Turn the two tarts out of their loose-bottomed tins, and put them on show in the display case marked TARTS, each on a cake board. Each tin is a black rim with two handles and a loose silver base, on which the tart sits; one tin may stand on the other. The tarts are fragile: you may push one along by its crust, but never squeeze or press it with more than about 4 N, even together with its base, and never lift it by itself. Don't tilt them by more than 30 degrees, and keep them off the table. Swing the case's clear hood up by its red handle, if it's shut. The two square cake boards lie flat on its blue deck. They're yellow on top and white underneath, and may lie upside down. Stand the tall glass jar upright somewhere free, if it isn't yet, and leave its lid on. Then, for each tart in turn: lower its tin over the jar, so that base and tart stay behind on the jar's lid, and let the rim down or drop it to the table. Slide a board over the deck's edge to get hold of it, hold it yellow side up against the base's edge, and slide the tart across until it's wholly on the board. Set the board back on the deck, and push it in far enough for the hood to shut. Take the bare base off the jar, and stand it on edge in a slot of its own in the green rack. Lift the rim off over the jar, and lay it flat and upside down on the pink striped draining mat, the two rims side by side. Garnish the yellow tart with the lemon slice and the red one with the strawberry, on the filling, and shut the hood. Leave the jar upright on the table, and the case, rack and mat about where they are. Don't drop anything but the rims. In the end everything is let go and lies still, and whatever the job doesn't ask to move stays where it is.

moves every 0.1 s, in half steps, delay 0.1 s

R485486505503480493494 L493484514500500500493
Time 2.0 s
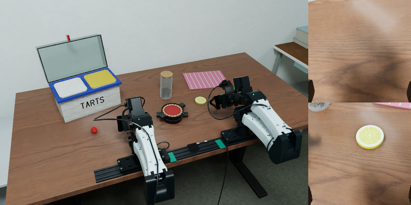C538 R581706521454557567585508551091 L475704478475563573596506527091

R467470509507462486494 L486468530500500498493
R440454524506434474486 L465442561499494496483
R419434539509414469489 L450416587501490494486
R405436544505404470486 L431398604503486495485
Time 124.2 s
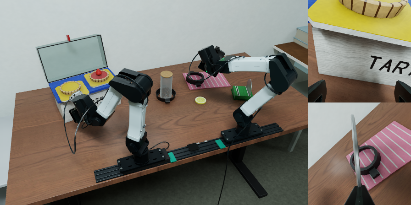C538 R574674556508543590589538474003 L413699497453535581583486555068

R615558499463446453498 L483460524492506527500
R608566498466442460498 L484462528499504515500
R607566509473446469498 L488468529502504508500
R603560520478450474498 L490474527501504504500
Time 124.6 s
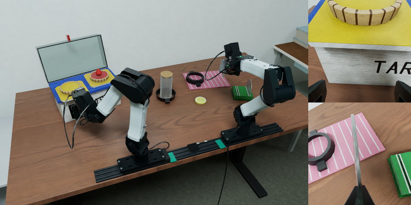C538 R604684557509563577598510481003 L411695500450534580585500553068

R590564518480462482498 L493482522
R580568509482472486498 L496484517
R548552503492482492498 L495484515
R525544501499490496498 L497486513
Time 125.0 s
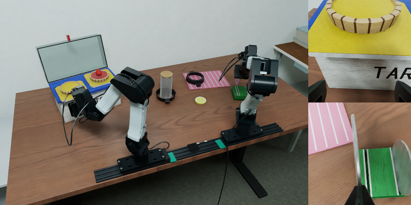C538 R621695560507572569599501488003 L411695501450535580585500553068

R505536497502492500498 L497484513
R505526495 L497486513
R503514493 L497484513
R503506495 L497484513
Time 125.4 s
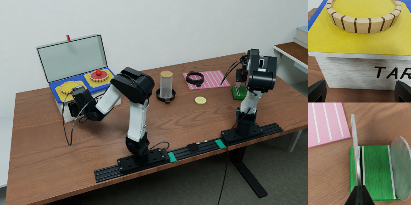C538 R621699560506572569600501491003 L411695501450535580585500553068

R503504495 L497484513
R503504495 L497484513
R503504495 L497484513
R503504495 L499488513
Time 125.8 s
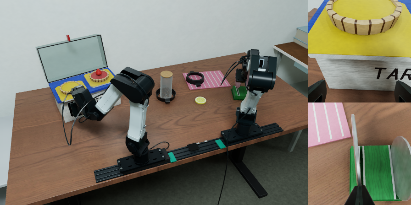C538 R621700560506572569600501491003 L410694501450535580585500553068

R503504495 L501490512
R503504495 L500490510
R503504495 L498490511
R503502495 L498490509
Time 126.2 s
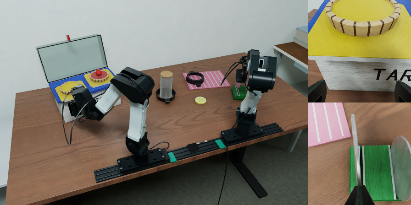C538 R621700560505572569600501491003 L410694501451535580585500552068

R502496498 L498490509
R500494500 L500490508
R500494500 L500490508
R502494500 L500490508
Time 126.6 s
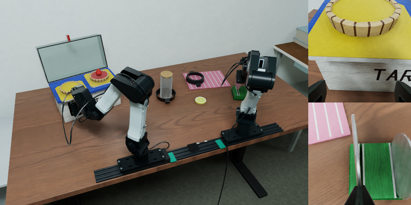C538 R621701560505572569600501492003 L410694501451535580585500552068

R502494500 L500490508
R502494500 L498490509
R500494500 L500492508
R500494500 L501494506
R502494500 L501498506
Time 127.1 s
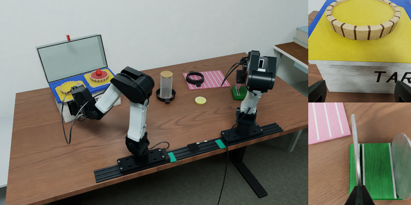C538 R621701560505572569600501492003 L410693502451534580585501552068

R502492500 L501498506
R500492500 L501498506
R500492500 L501498504
R500492500 L501498504
R500492500 L501498504
R500492500 L501498504
R500492500 L501498504
R500494500 L501498504
L501498504
hold
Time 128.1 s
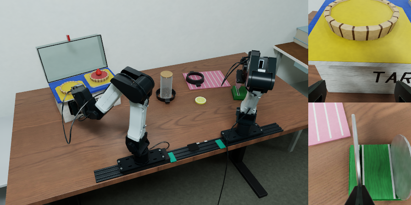C538 R621700560505571570600501492003 L410693502451534580586501552068

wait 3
R503506497500510498499 L492498508502498500500
R507512494499518494499 L481496515502494502500
R506514492499520494499 L478496521502494502500
R505514493499520494499 L478494521500494500500
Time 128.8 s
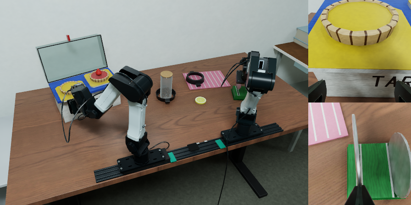C538 R622701559508571570599500489003 L409693505451534581586501551068

R503510495499516496499 L480498519500494498500
R502506498499512496499 L481500517499494496500
R502502500500506498499 L483504516499494496500
R500500500500502500499 L483502516499494496500
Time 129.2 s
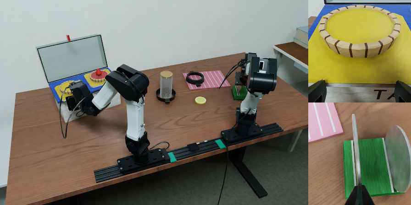C538 R622703558513571569599498484003 L406692509451533581586502551068

L483502516499494496500
L483502516
L481504517500496498500
L482504519502496500500
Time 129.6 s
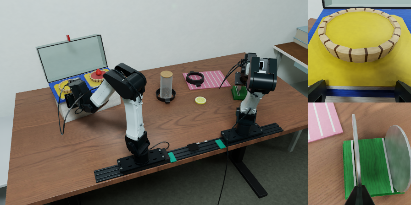C538 R622703558513571569599498484003 L404691513451533580586502552068

L485506516
L489504515
L507490486500498498500
L524478462498500498500
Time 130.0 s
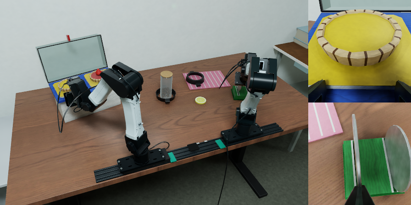C538 R622703558513571569599498484003 L403691516451533581586502551068

L562454457496504499495
L597434466496510501495
L620440485494510501492
L632462503489508498494
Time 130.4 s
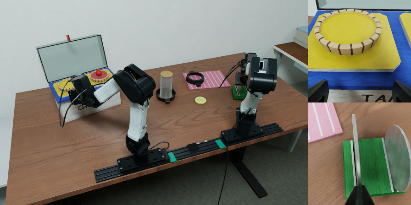C538 R622703558513571569599498483003 L413684511454537581587500549063

L638496512487504497495
L633512509489498496500
L629520508491492496500
L627524506490490494500
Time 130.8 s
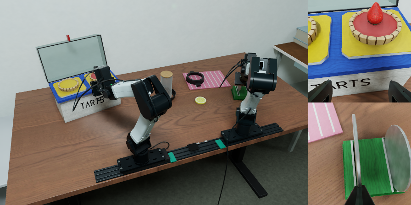C538 R622703558513571569599498483003 L443679518466543584593502537057

L623528507493488495500
L619530508493486495500
L619522518497488495500
L620508530503488495500
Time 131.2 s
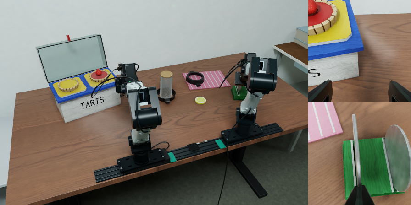C538 R622703558513571569599498483003 L468681524473546585596502529057

L620522532501492494500
L621530534499494494500
L613554530497498495500
L611574530495502495500
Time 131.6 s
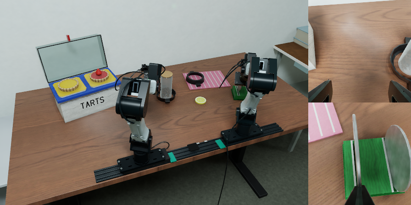C538 R622703558513571569599498483003 L495688530481551584598501521057

L601598522493506495500
L599614519491510496500
L575608514491508498500
L556600512492506500500
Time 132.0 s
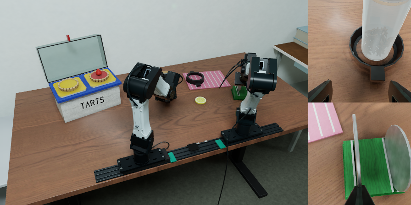C538 R622703558513571569599498483003 L517708535492556582600501509057

L526568517
L510546518
L498524517
L495514513504496499500
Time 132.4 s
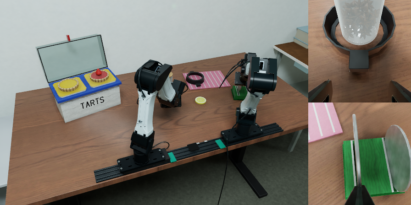C538 R622703558513571569599498483003 L522718537493558581600501507057

L492506508504496499500
L489504505
L488502503
L488502503
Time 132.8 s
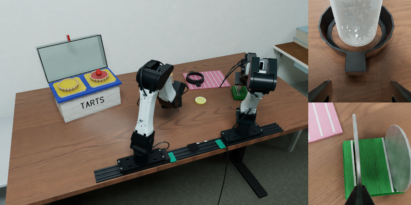C538 R622703558513571569599498483003 L522719538494557582600500507057

L488502501
L488502503
L488500503
L488502501
L488500503
L488502503
L488502501
L488502501
L488502501
R500508500499504506499 L488502501
R502514500498508511499 L488502501
R500516500499510513499 L490502500
R502518498498510511499 L489502498
R501524496497506507499 L491504498
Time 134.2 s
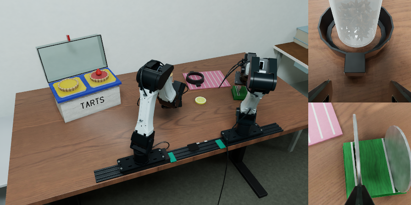C538 R622703559513571569598501480003 L523719538494556582600500507057

R499532494495502505499 L491504498
R496538493493500504499 L491504498
R496538493492498502499 L491504498
R493540495493492495499 L491504498
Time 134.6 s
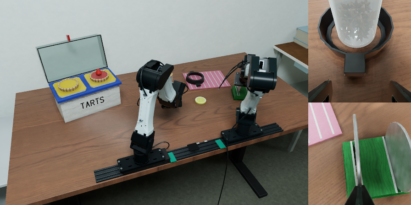C538 R622705559513571570598502479003 L523719538494556582600500507057

R489540496492486492499 L491502498
R490540494491486490499 L491502498
R492538492492488492499 L491502498
R498524492493494497499 L491504498
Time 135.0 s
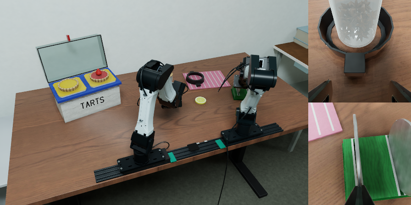C538 R621708559513570570598499483003 L523719538494556582600500507057

R505514493496500501499 L491504498
R505510495 L491504498
R503510495 L493504497
R503510493 L493502497
R503510495 L493504497
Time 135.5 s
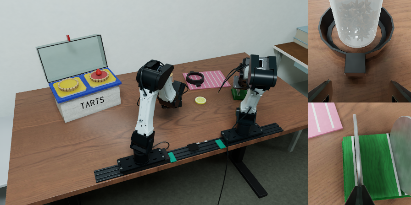C538 R621709559513570570599498484003 L522719538494556582600500508057

R503510495 L493502497
R503510493 L493504497
R503510493 L495502497
R501510494 L495504497
R501510496 L495504497
R503510495 L495504497
R503510493 L495504497
R503510493 L495504497
R503510495 L495504497
R503510495 L497502497
R502504498 L500514508498502500494
R500500500500500500499 L504524520496508499494
L501536533496508499494
L504532546498508498500
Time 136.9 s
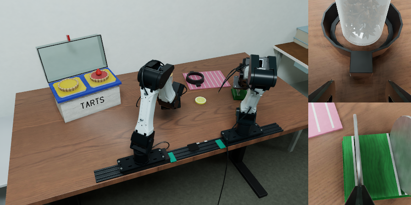C538 R621709559513570570599498484003 L520722539492557582600501509051

L511520547502508498500
L513512538502506498500
L515504529502506498500
L514498526503506497500
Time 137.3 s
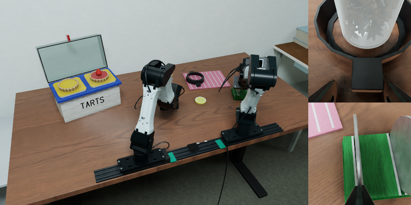C538 R621709559513570570599498484003 L519728545492558581600501509048

L511492520503504497463
L505490515504502499463
L507488515504502499483
L509488512504502499486
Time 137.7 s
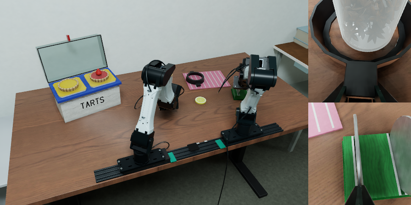C538 R621709559513570570599498484003 L519729546492558581600501509026

R502500500500500500525 L509488512504502499486
R502500500500500500525 L509488512504502499486
R500500500500500500515 L509488512
L509488512
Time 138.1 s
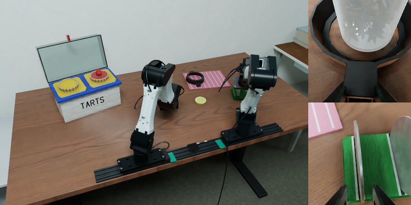C538 R621709559513570570599498484026 L519729546492558581600501509026

L509488512
L506490509
L505494505
L503496503
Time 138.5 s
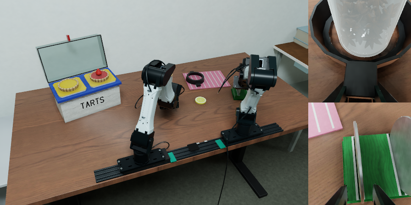C538 R621709559513570570599498484026 L519728547492557582600501509026

L514456507507502496490
L523416509513502493490
R491472496504492499500 L521388510515502493490
R479442490505486497500 L519362512518500490490
